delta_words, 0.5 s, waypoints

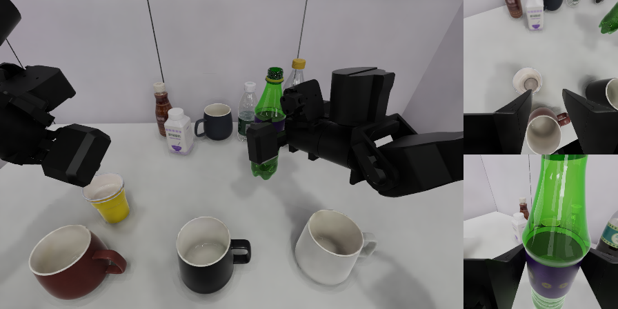R 69 233 391, -55 25 80, 83 0 56, 56. L -220 215 248, 18 85 49, 94 -1 -34, 39. Camera 404, 0 63 78, 100 0 0

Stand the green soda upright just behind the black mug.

R left 74 down 5 near 54 ccw 5 close 12 L right 0 tipaway 0 open 1
